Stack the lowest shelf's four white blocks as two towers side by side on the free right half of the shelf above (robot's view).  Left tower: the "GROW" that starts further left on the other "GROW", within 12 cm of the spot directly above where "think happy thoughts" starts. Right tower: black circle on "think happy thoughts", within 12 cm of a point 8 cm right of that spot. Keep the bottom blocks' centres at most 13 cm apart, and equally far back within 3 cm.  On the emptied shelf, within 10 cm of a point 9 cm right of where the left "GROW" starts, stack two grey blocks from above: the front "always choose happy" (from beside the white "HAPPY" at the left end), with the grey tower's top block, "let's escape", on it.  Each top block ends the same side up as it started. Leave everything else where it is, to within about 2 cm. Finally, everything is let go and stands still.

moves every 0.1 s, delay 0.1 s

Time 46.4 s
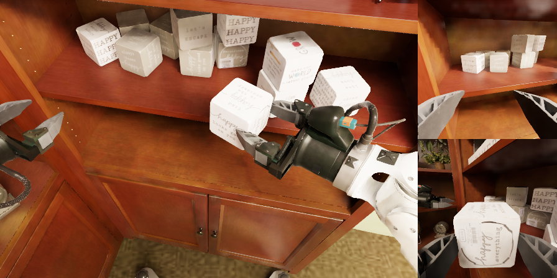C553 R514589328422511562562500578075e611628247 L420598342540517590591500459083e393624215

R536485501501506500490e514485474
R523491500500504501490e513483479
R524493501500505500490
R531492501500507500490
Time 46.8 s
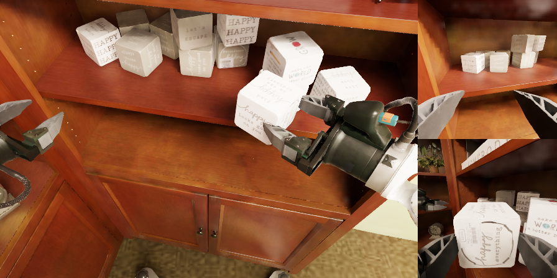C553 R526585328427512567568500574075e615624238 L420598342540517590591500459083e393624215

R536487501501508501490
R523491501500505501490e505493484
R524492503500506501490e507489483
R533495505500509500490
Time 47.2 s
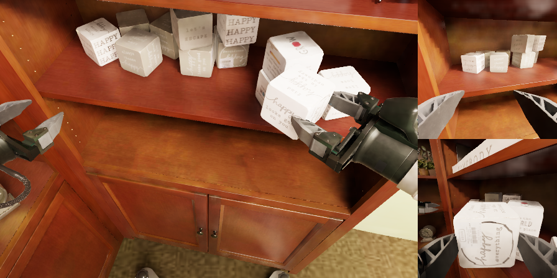C553 R537581328433511574574499567075e615625233 L420598342540517590591500459083e393624215

R539492506500511501490
R525493504500507501490e502495488
R524494507501508501490e505490487
R531498512500511500490
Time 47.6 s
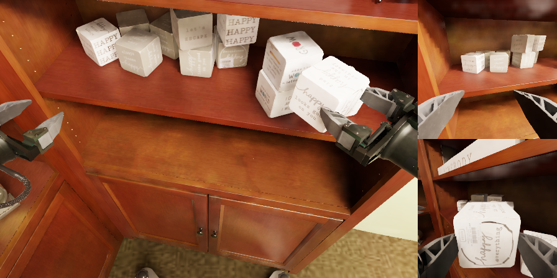C553 R548579330442510581581500559075e615624229 L420598342540517590591500459083e393624215

R535497513500513500490
R533498518500514500490
R529500523500515501490e508483495
R520501520500511501490e509480495
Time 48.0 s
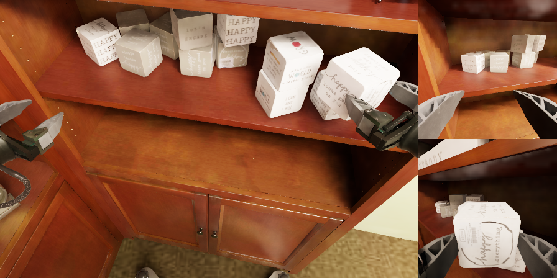C553 R561578336458510590591500542075e616622227 L420598342540517590591500459083e393624215

R513505522499510500490
R510504527500510500490
R506505524499508500490
R503503519499505500490
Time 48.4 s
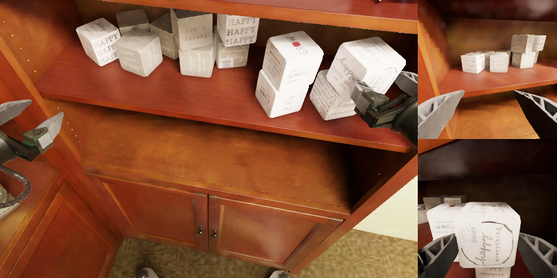C553 R566580346472510596596500528075e620613228 L420598342540517590591500459083e393624215

R500502516
R500502514500501500490
R500501512
R500500510500502500490
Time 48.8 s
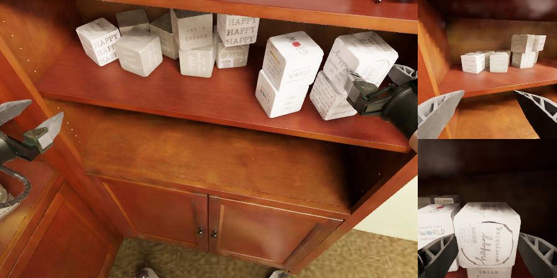C553 R566581352475511596597500525075e622605231 L420598342540517590591500459083e393624215

R501500506
R501502503
R501503502
R501504501
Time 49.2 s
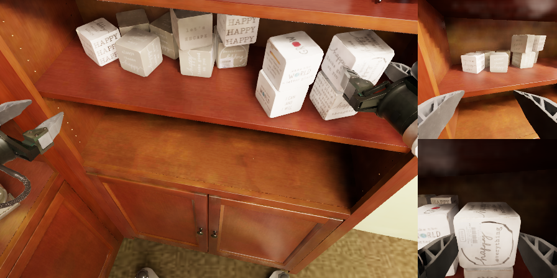C553 R566581354477511597597500523075e623602232 L420598342540517590591500459083e393624215

R501505501
R500504501
R500504501
hold
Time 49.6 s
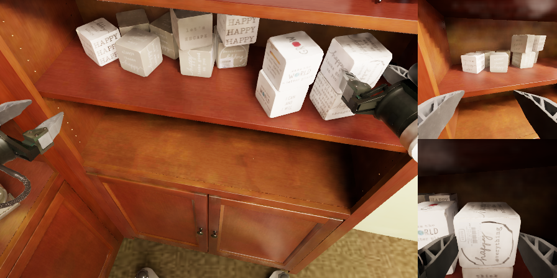C553 R566583355477511597597500523075e623603231 L420598342540517590591500459083e393624215

hold
hold
hold
R500499500500500500514
R501499500500500500509
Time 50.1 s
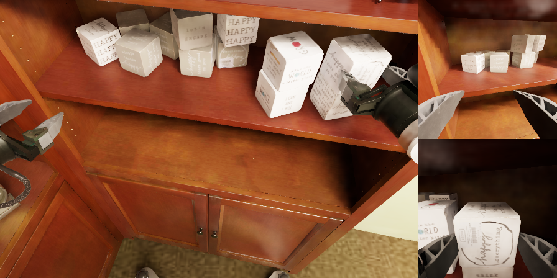C553 R566584355477511597597500523076e623603231 L420598342540517590591500459083e393624215

R501500500500500500507
hold
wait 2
R502500491
R504499482
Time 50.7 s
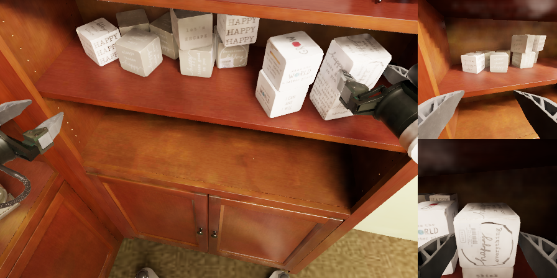C553 R567584353477511597597499523082e622606230 L420598342540517590591500459083e392624216

R504497474 L507500510
R505496469501498501500 L513500519499501500500
R498496468499494500500 L519502526499503500500
R492497470498491500500 L520502529499502501500
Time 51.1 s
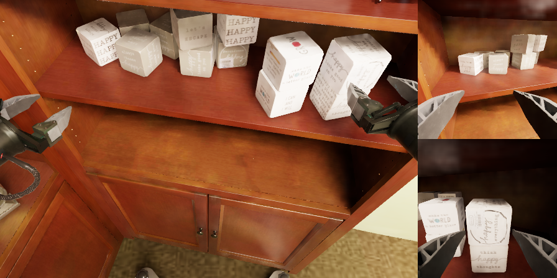C553 R568583343474512596597500526082e618617225 L423598347541518589591500458083e390621219

R493497481499494500500 L513503519
R502505483499494500500e494507482 L514502519499502500500
R505512477498491499500e490509473 L517502526499502500500
R509514479497492499500 L517503525
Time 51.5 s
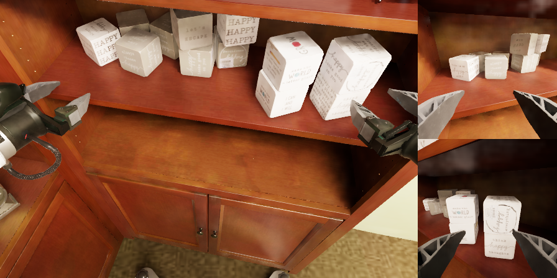C553 R565584334463514592593500538082e615624220 L430598357544519588590500456083e385612227

R512515478498495499500 L516504525498501501500
R514517476499497500500 L517504527
R513516478e483504464 L515504525498501502500
R508510486499499500500e492494472 L508506515
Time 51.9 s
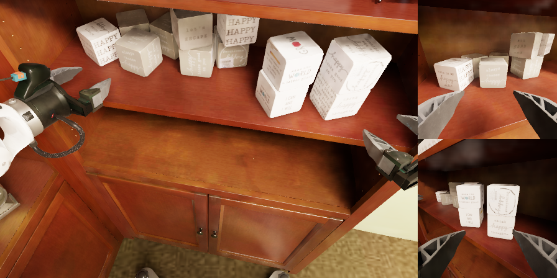C553 R570590324456516588589500545082e608629209 L438598367545520587589500454083e382593237

R506510488 L506505513
R506508488 L507504513
R506508489 L507503512499501501500
R504506491 L505503510
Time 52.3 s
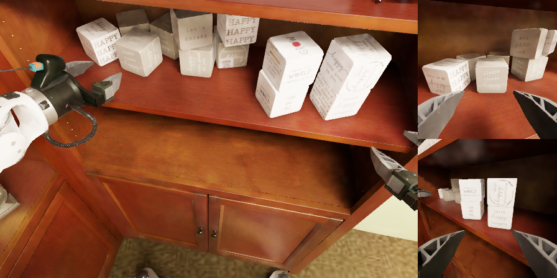C553 R572594319455517588589500546082e604629200 L442599373546521586588500453083e384578243

R503505493 L504501509
R502504494e495497489 L503501507
R502503495e496496490 L503500505
R501504496 L503501504
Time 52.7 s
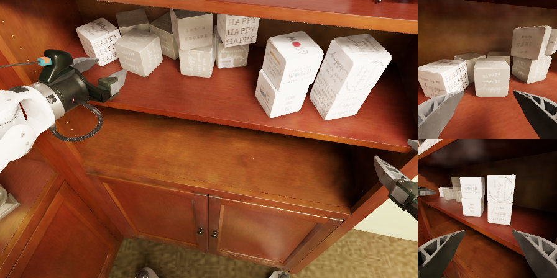C553 R573596316455517588589500546082e601630196 L444599376546522586588501452083e386572247

R501503496 L502500505499500500500
R501502496 L501500505
R502502496 L502500505
R501502498 L502501503
